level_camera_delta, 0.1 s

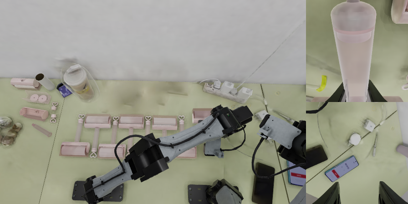R 386 497 99, 31 88 35, 44 -46 77, 43. L 227 723 182, 7 98 19, -100 6 2, 20. Camera 811, 0 92 39, 100 0 0

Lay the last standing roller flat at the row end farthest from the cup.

R500500500500500500501 L492512494497500507480
